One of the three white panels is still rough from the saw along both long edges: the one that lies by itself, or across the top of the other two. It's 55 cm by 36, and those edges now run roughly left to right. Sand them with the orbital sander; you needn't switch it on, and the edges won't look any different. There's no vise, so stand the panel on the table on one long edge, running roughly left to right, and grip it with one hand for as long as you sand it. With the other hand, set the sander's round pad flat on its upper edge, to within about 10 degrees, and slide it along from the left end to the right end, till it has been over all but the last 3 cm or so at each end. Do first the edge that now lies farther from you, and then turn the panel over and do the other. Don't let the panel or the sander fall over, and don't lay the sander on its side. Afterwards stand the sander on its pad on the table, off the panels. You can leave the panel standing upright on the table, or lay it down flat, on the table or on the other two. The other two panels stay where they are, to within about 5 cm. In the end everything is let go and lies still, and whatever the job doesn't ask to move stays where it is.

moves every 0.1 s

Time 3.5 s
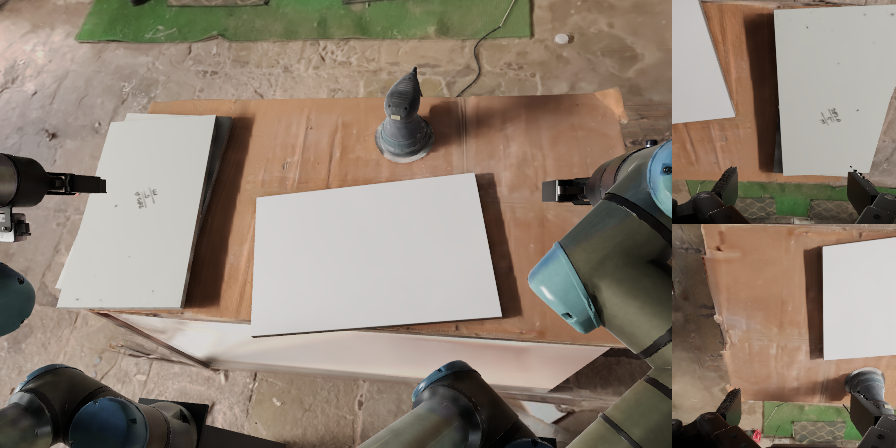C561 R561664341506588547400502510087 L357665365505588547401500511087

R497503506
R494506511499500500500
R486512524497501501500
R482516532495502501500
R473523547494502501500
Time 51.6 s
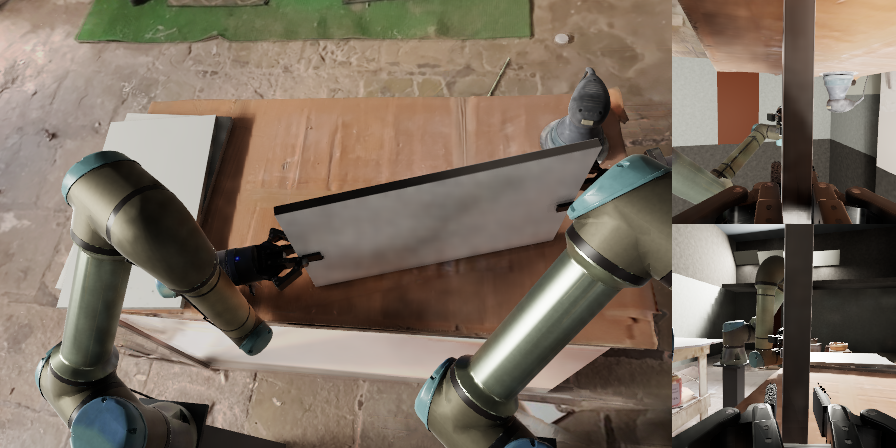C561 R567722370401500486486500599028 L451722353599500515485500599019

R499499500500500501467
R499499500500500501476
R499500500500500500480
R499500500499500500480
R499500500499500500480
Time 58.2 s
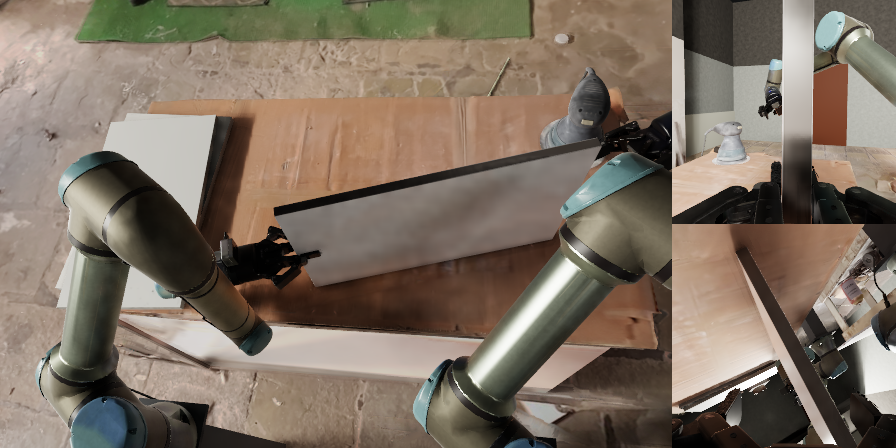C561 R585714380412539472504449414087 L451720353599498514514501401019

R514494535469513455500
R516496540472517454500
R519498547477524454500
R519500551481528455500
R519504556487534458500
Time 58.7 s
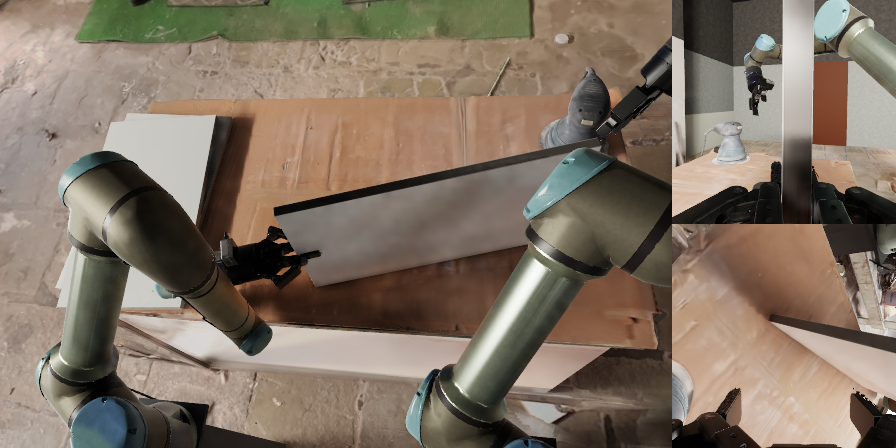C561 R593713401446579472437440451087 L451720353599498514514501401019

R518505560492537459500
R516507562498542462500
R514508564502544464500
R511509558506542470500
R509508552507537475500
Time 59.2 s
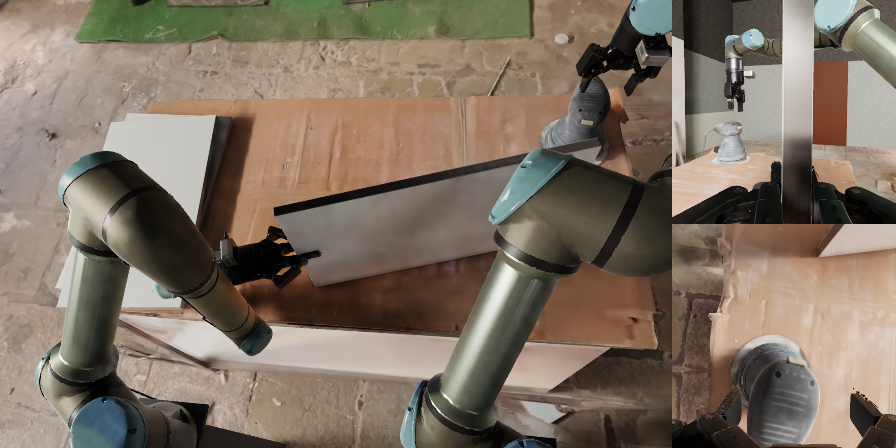C561 R600717428486599493401487509087 L451720353599498514514501401019

R506507536506526483500
R504504526505518488500
R502505511502509495500
R501503504501504498500
R500502500
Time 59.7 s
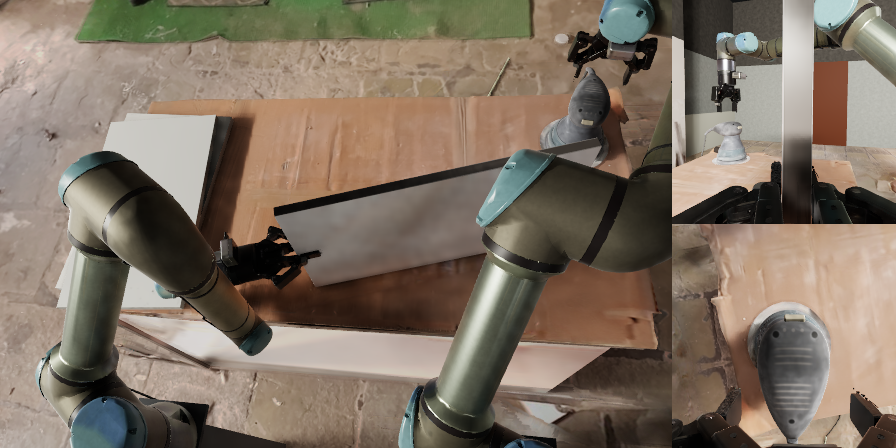C561 R601719437500600500405500530087 L451720353599498514514501401019

hold
hold
hold
R501505502
R501511503500501500500
R500527504
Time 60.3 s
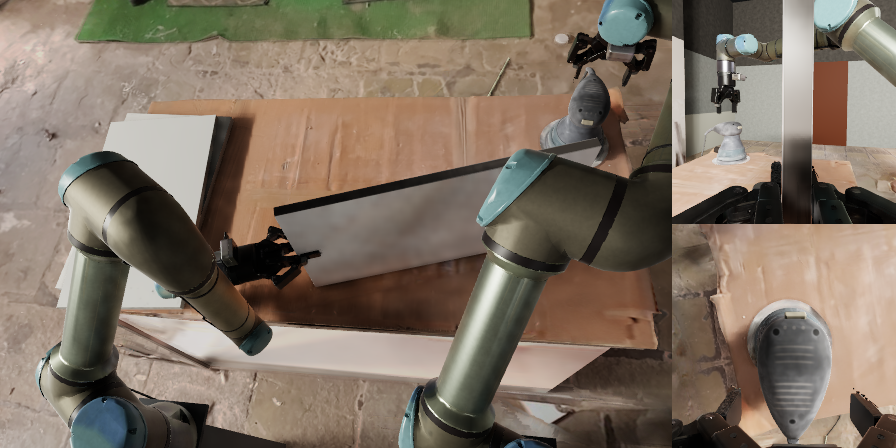C561 R602721438500600500405500531087 L451720353599498514514501401019

R500539503500502500500
R499543502
R499539501
R499528500
R499519500
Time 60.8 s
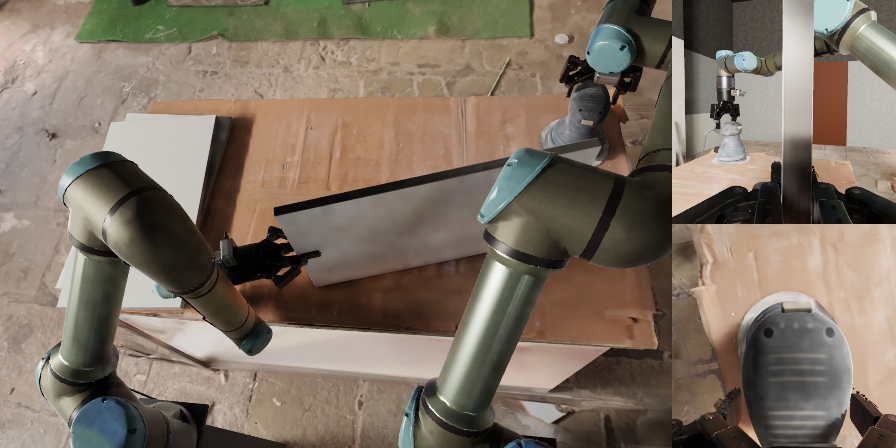C561 R602736439500600501405500532087 L451720353599498514514501401019

R500508499499500500460
R500504499499500500460
R500502499499500500460
R500502500500500500460
R500502500500500500460
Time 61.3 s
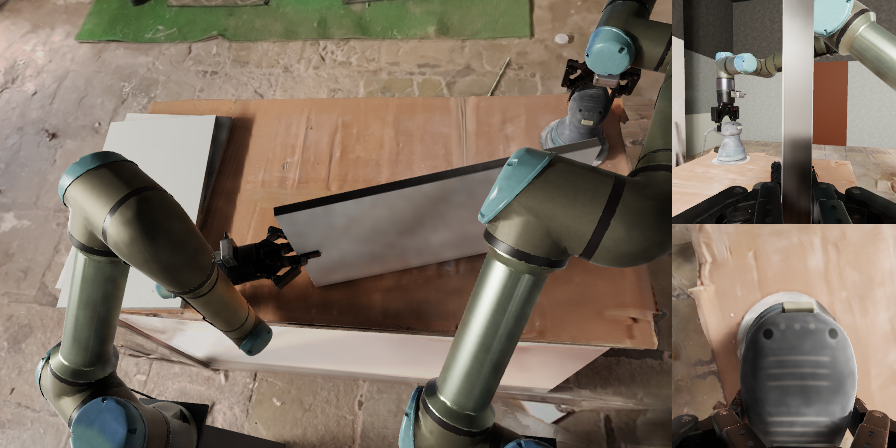C561 R602738438500600500405500532075 L451720353599498514514501401019

R500501500500500500460
R499497499
R499492499
R492478497
R486464497501498500490
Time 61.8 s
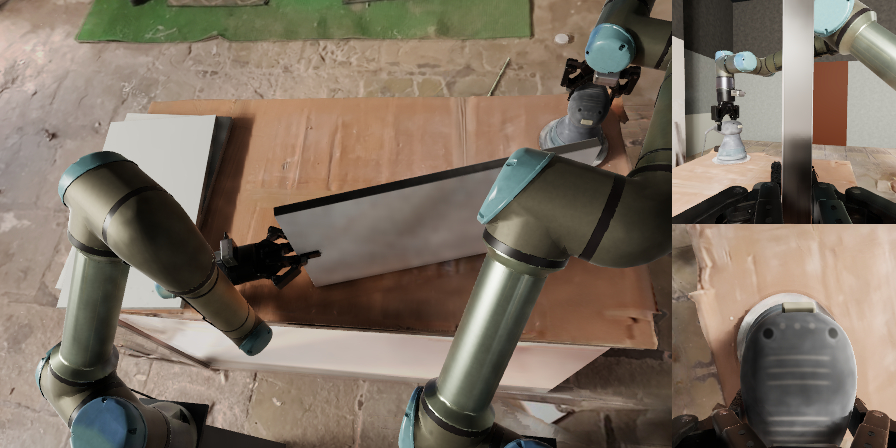C561 R600735438499600499405500532075 L451720353599498514514501401019

R472447493501496499490
R463441489501495499490
R452435485501494499490
R447436483501494500490
R444434482500493500490
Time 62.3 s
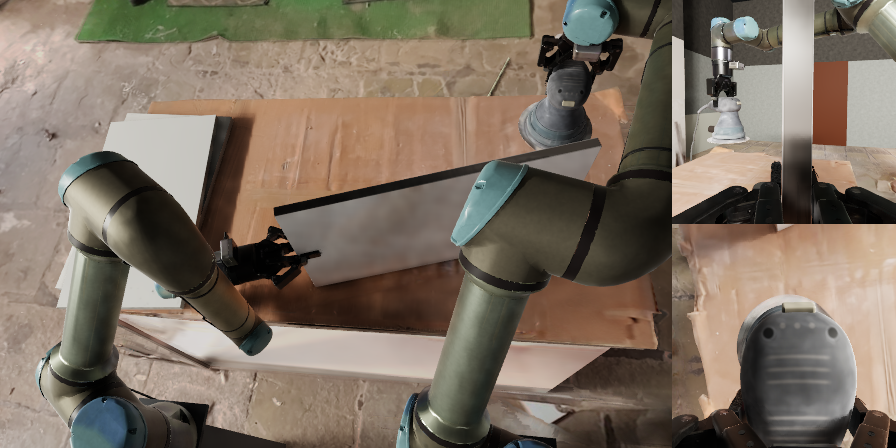C561 R581709432500600499403500524075 L451720353599498514514501401019

R443434481500494500490
R444434481501493500490
R444435480501493500490
R444437477501492500490
R443438474501492499490
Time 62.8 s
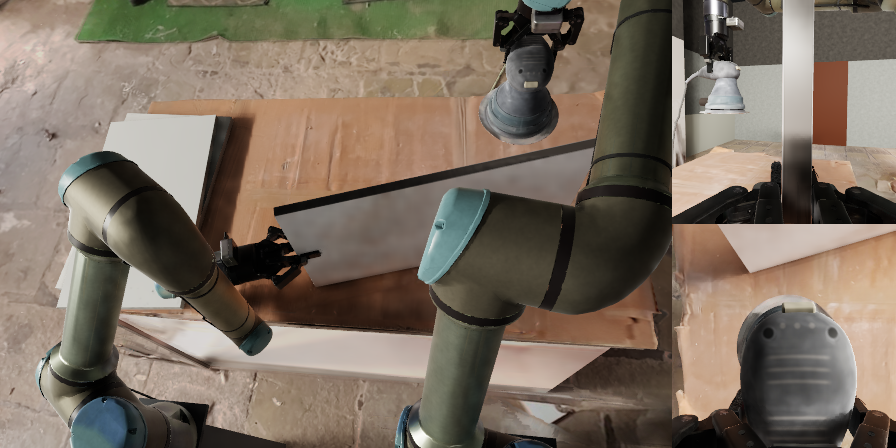C561 R555682423500600499401500512075 L451720353599498514514501401019

R442441469501491499490
R442443467501490500490
R443445464501489500490
R442444464501489500490
R442446463501489500490
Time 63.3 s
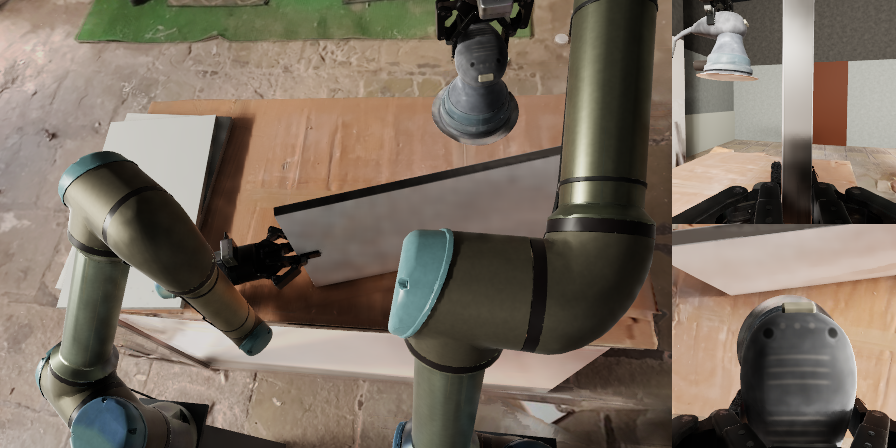C561 R528657408500600499400500496075 L451720353599498514514501401019

R442447463501490500490
R440457461501492500490
R438464459501493500490
R436478455500496500490
R435485453
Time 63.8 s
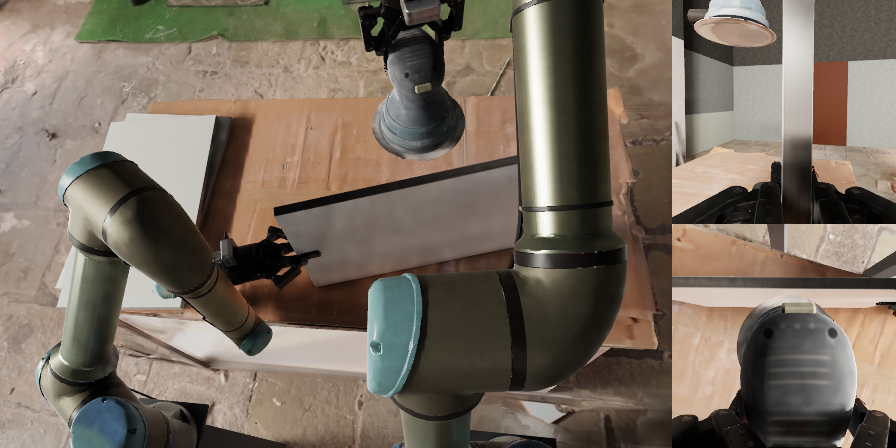C561 R499642390500600499401500485075 L451720353599498514514501401019

R434493451
R434495451
R434498453
R435499455
R438501459
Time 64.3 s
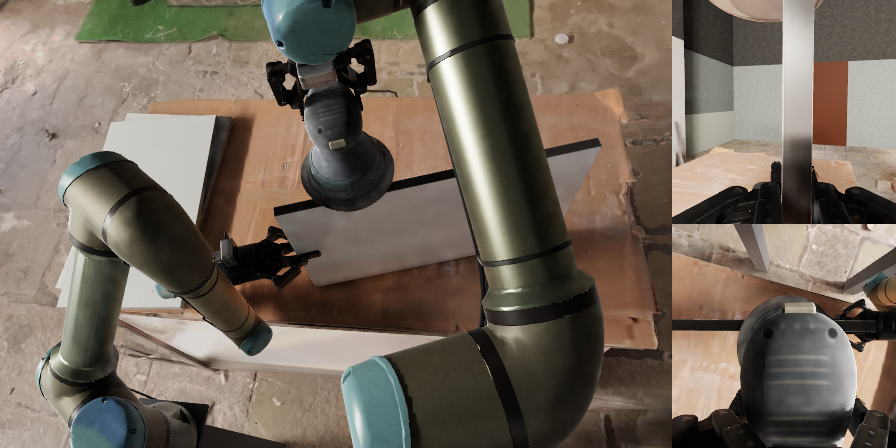C561 R469642369500600499401500485075 L451720353599498514514501401019

R441503461
R448506468
R454508473
R467508482
R476509487
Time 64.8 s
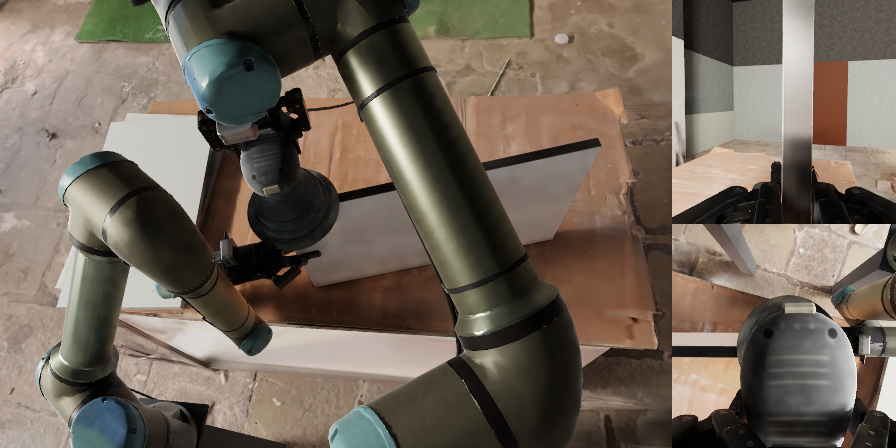C561 R448645357500600499401500485075 L451720353599498514514501401019

R489507494
R494504497
hold
R500498499
R500498499
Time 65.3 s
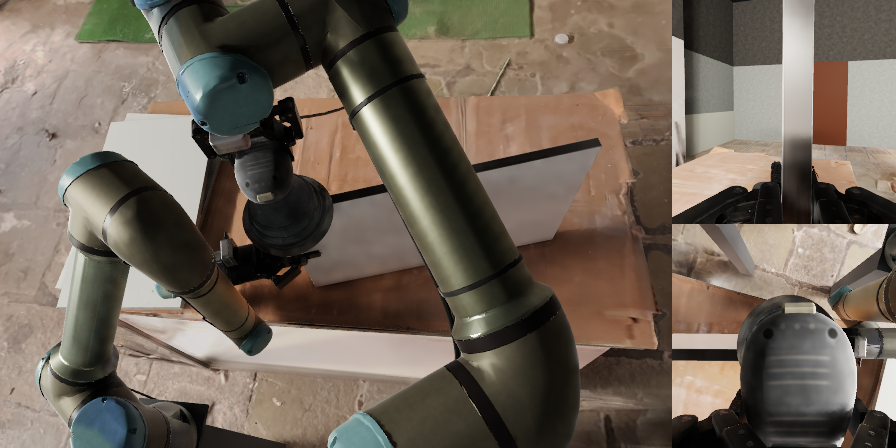C561 R445647356500600499401500485075 L451720353599498514514501401019

R500498499
hold
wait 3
R500500500
R500501500
R500502500
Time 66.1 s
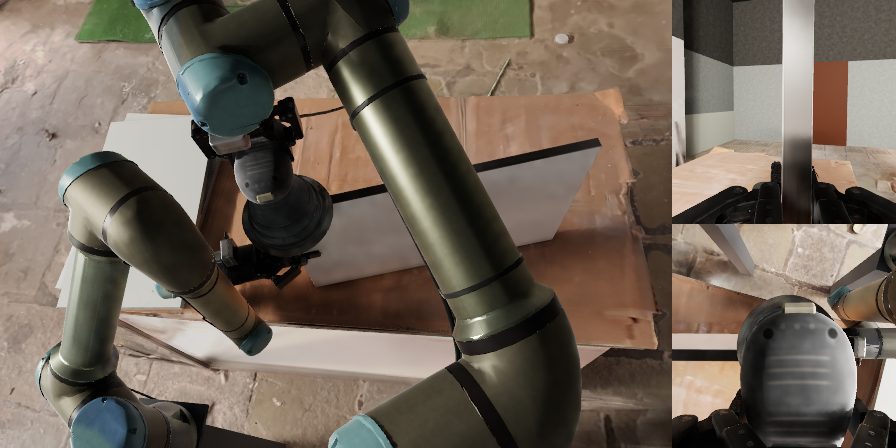C561 R445647356500600500401500485075 L451720353599498514514501401019

R500502500
R500502500
hold
R500500500
hold
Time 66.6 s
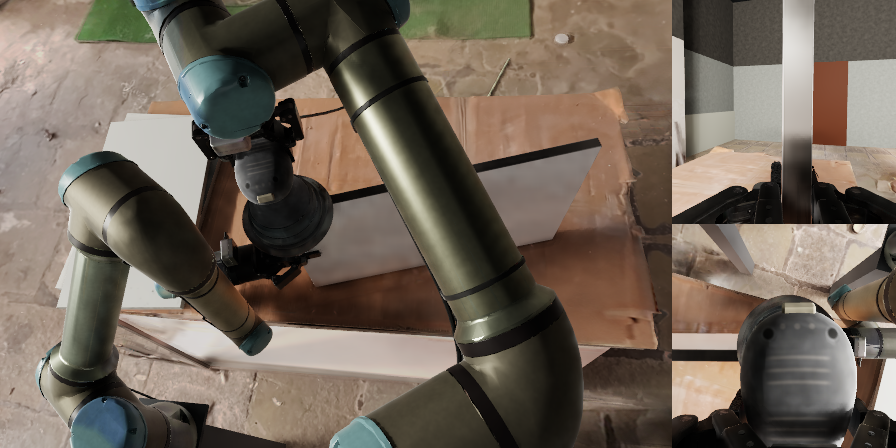C561 R445647356500600500401500485075 L451720353599498514514501401019

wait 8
R506500501
R512500502
R517500503
R518500503
R517500503
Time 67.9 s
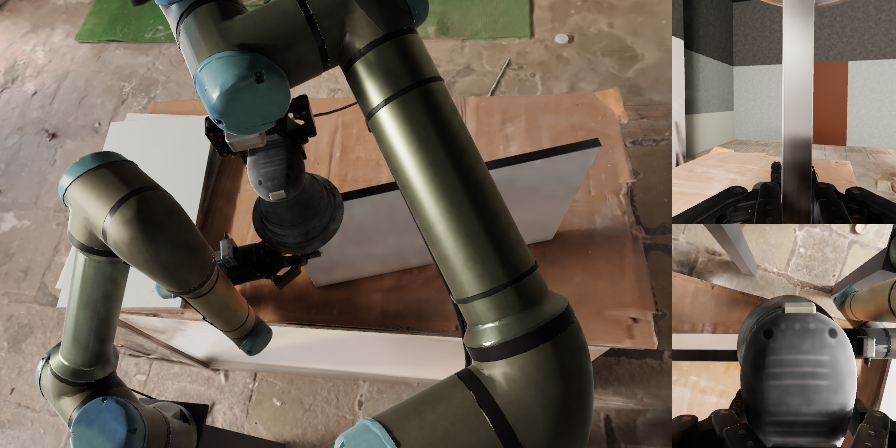C561 R451647356500600499401500485075 L451720353599498514514501401019

R518500502
R517500502
R518500502
R513499502
R513499502
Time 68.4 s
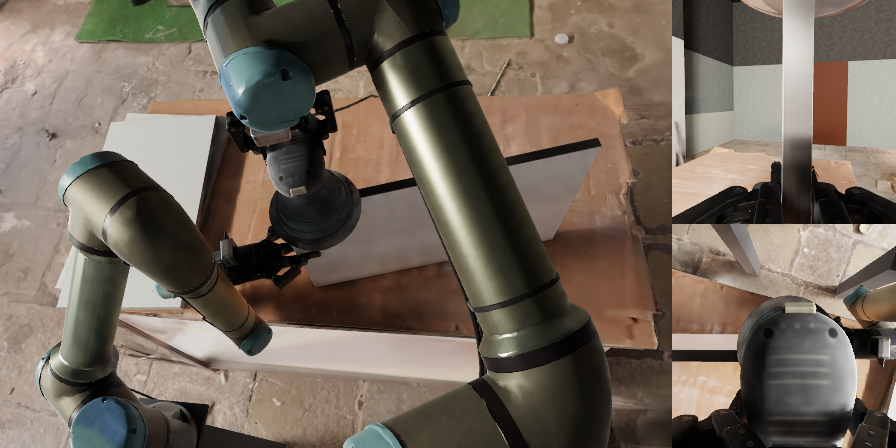C561 R458647357500600499401500485075 L451720353599498514514501401019

R514499502
R518499502
R517500503
R517500503
R517500503
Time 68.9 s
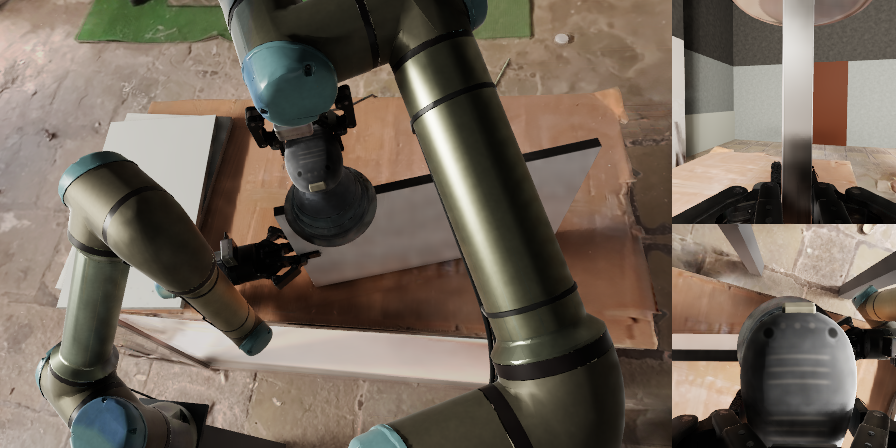C561 R465647359500600499401500485075 L451720353599498514514501401019

R517499502
R517500502
R513500502
R513500502
R514500502
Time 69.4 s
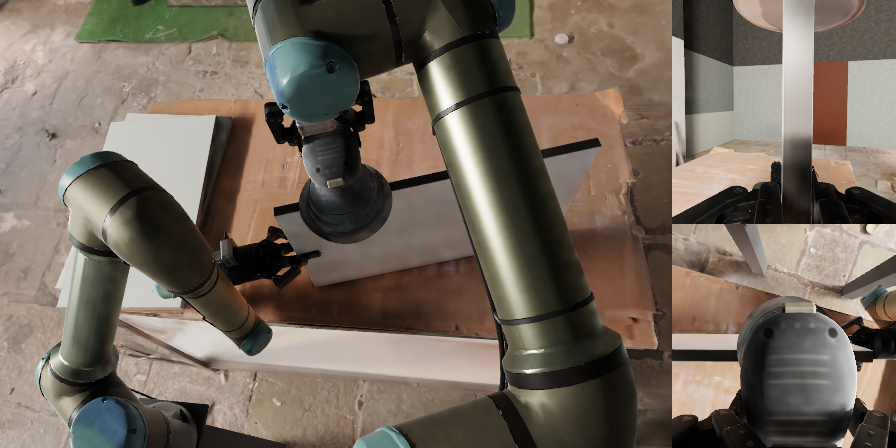C561 R471647359500600499401500485075 L451720353599498514514501401019

R517500502
R517500503
R517500503
R518500503
R518500502
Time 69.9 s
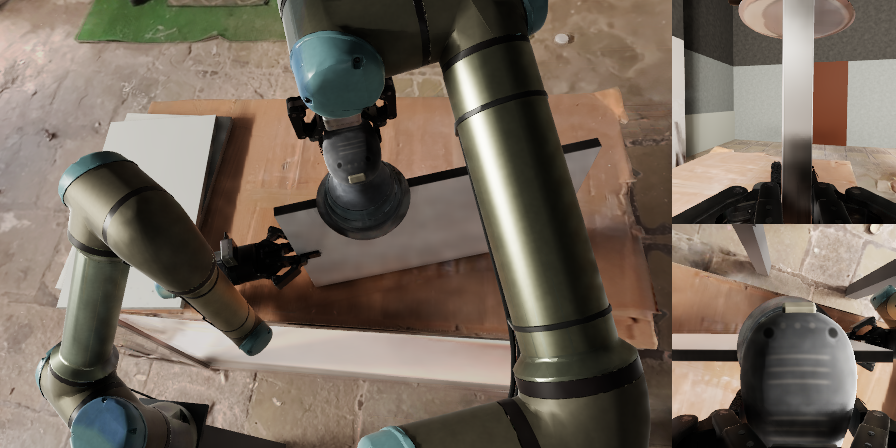C561 R478647361500600499401500485075 L451720353599498514514501401019

R517500502
R513500502
R513500502
R514500502
R517500502
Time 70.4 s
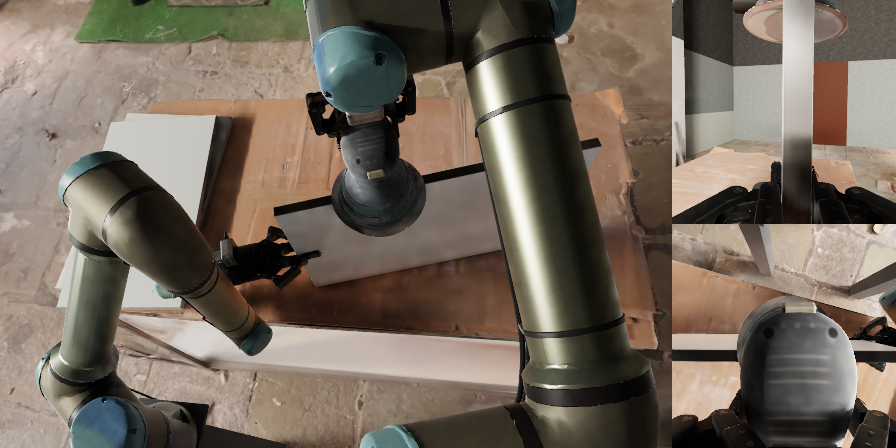C561 R485648362500600499401500485075 L451720353599498514514501401019

R517500503
R518500503
R517500502
R517500502
R517500502
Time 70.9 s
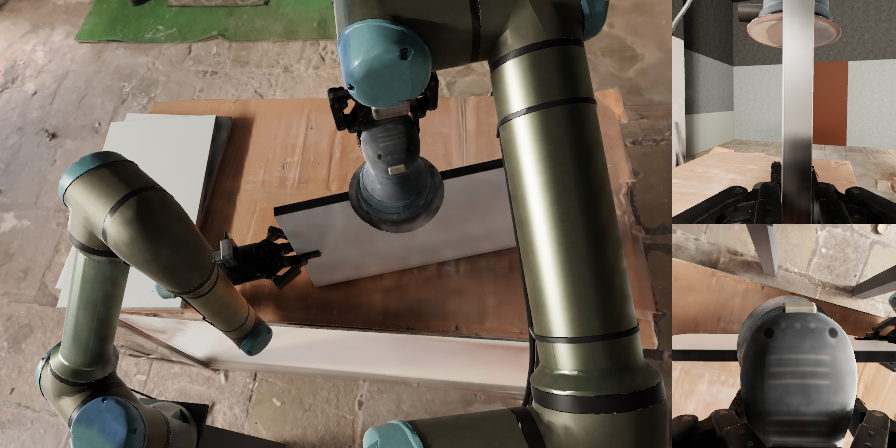C561 R492648363500600499401500485075 L451720353599498514514501401019

R513500502
R513500501
R514501502
R518501502
R517501503
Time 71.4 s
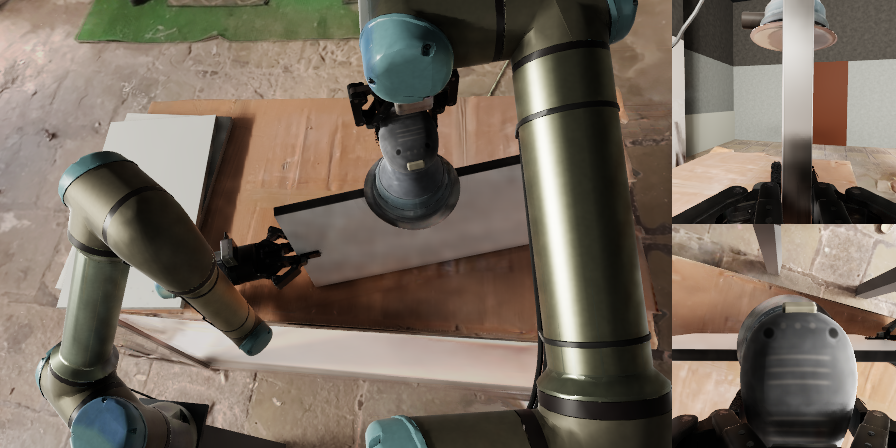C561 R498648364500600500401500485075 L451720353599498514514501401019

R517500502
R517500502
R518500502
R518500502
R513500501
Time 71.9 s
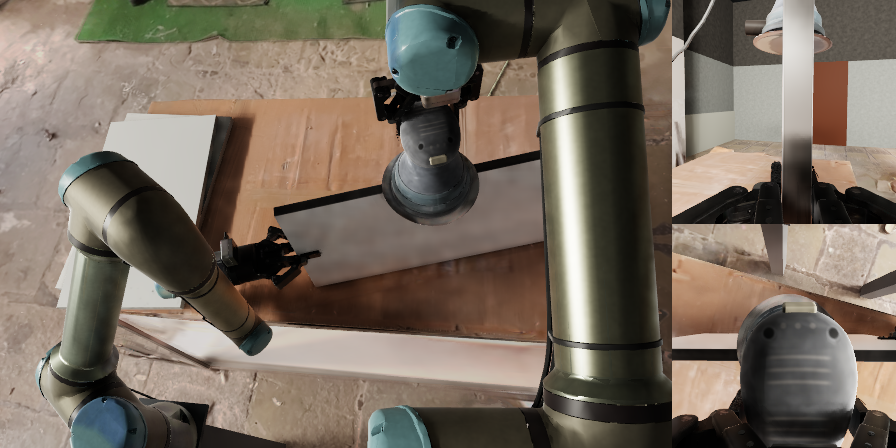C561 R506648365500600500401500485075 L451720353599498514514501401019

R513500501
R514500501
R517500502
R516500502
R517500502
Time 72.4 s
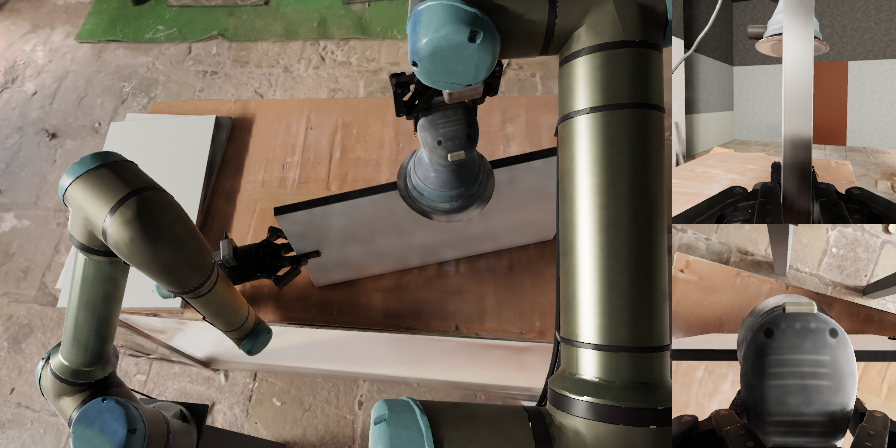C561 R512648366500600499401500485075 L451720353599498514514501401019

R517500502
R517500502
R517501502
R513501501
R513501501
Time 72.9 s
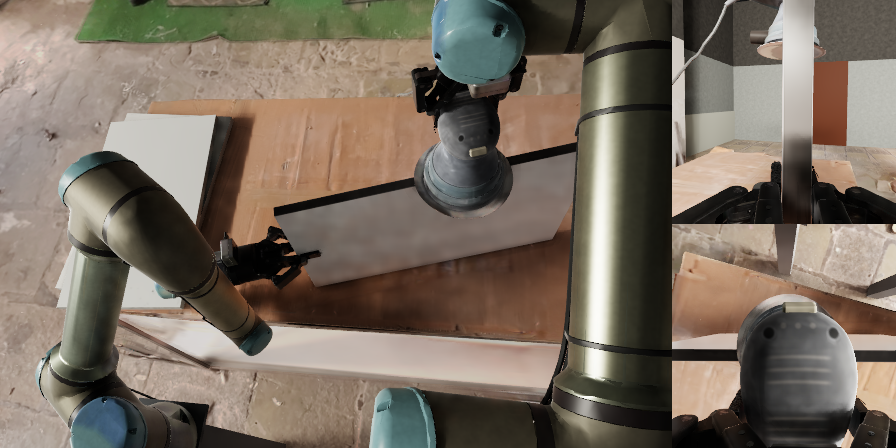C561 R519648367500600500401500485075 L451720353599498514514501401019

R514501502
R518501503
R517501503
R518501503
R518501502
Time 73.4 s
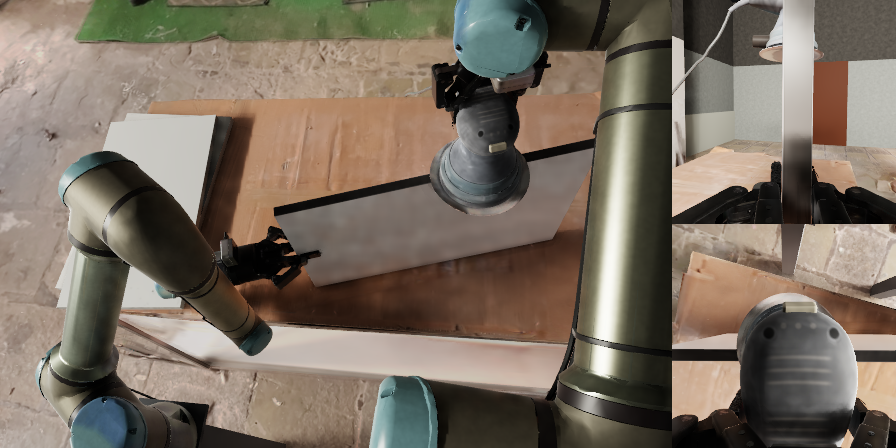C561 R526648368500600500401500485075 L451720353599498514514501401019

R518500502
R517501503
R513501502
R513501502
R514501502
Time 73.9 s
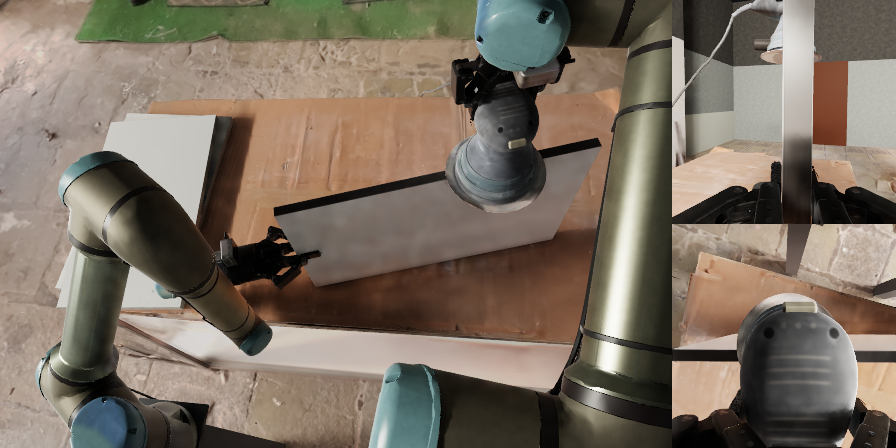C561 R532648369500600500401500485075 L451720353599498514514501401019

R517500503
R518500503
R518500503
R517500502
R517500503
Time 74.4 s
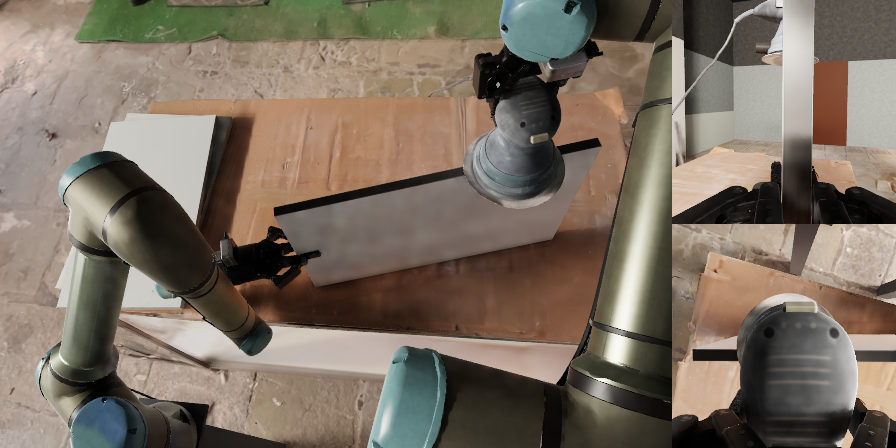C561 R540648370500600500401500485075 L451720353599498514514501401019

R518501502
R513501502
R513501502
R514500503
R518500503
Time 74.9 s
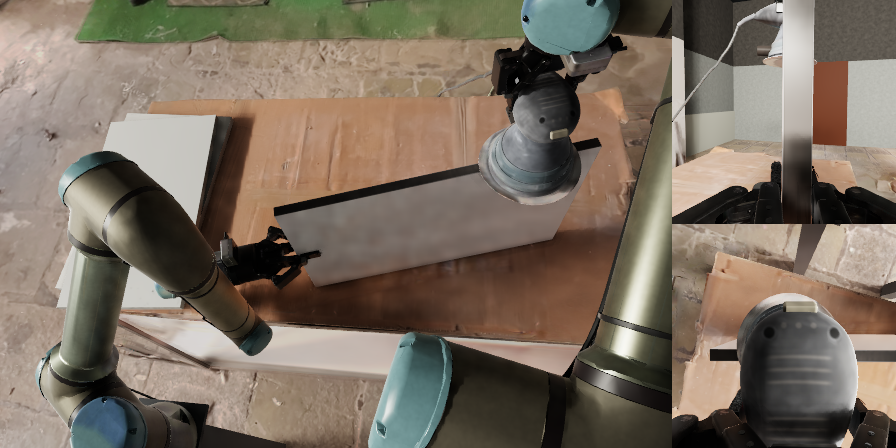C561 R546648371500600500401500485075 L451720353599498514514501401019

R518499502
R517499502
R518500502
R517500503
R517500503
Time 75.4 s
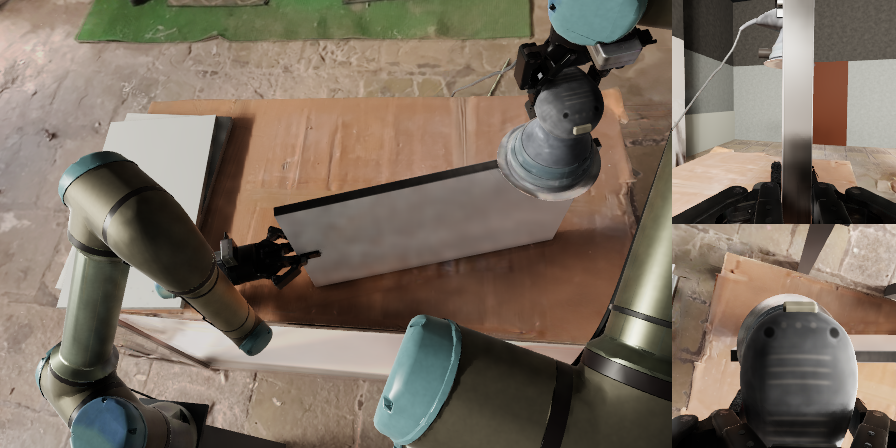C561 R554648372500600500401500485075 L451720353599498514514501401019

R513500502
R513500501
R514500502
R517500503
R517500503
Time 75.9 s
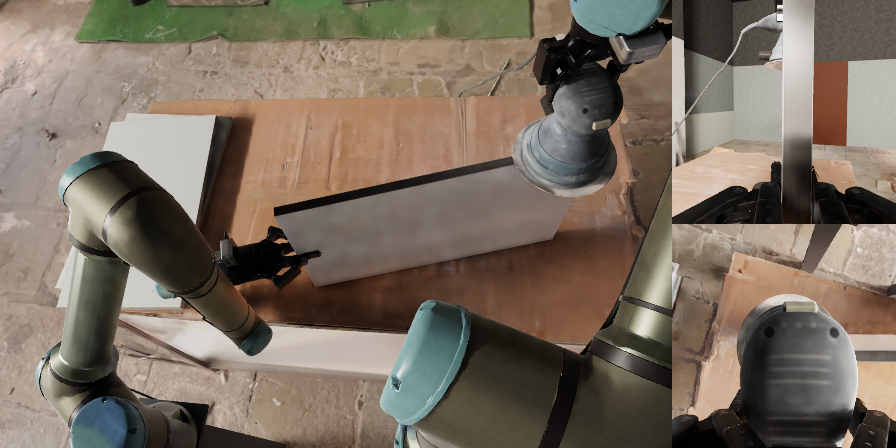C561 R560648373500600500401500485075 L451720353599498514514501401019

R516500502
R515500502
R512500501
R512500502
R510500501
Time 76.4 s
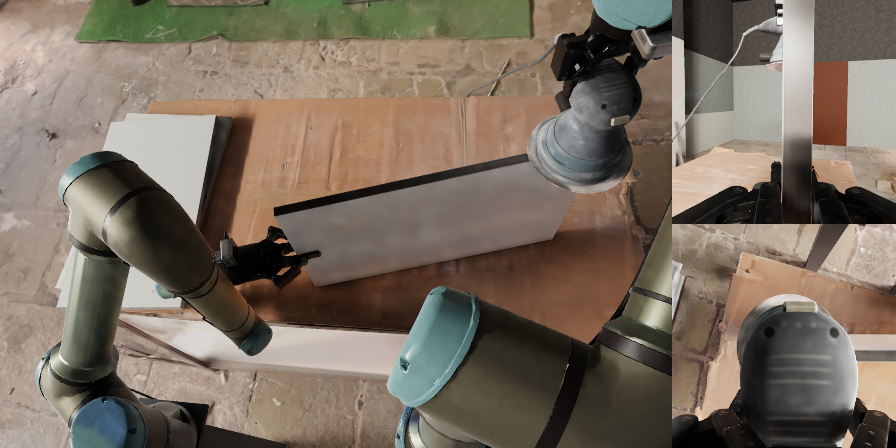C561 R566648374500600500401500485075 L451720353599498514514501401019

R510500501
R509500500
R507500500
R507490501
R509479501
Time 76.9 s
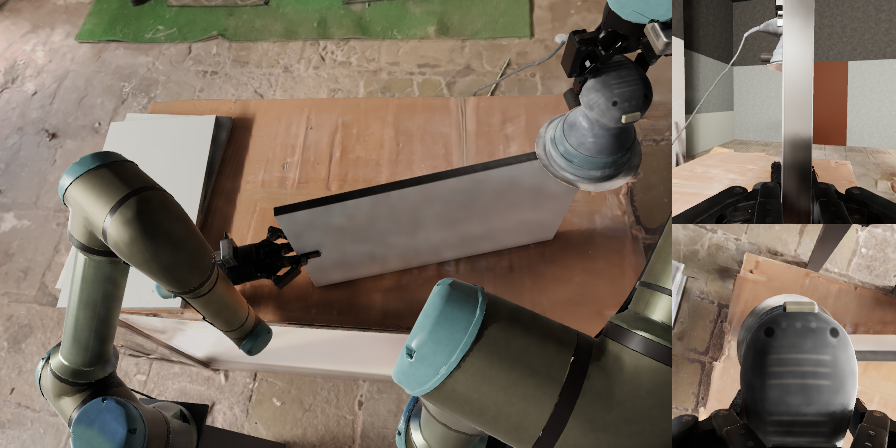C561 R569646374500600500401500485075 L451720353599498514514501401019

R508481501
R504492500
hold
hold
hold
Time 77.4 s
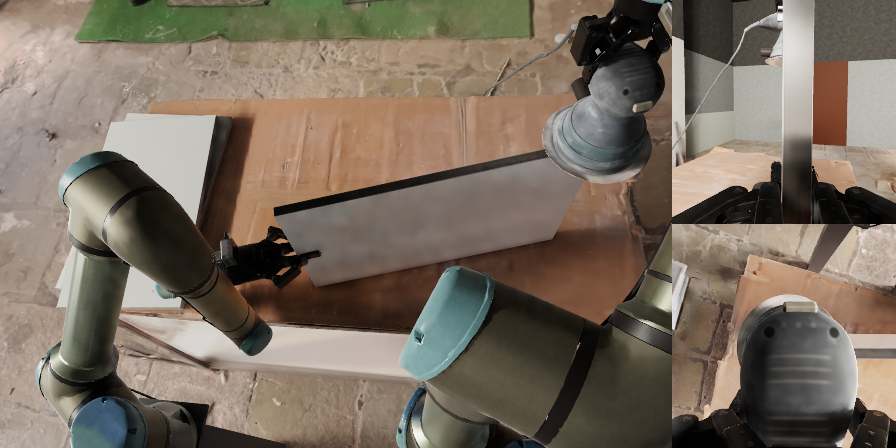C561 R570643375500600500401500485075 L451720353599498514514501401019

hold
hold
hold
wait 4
R503499508
R505498517
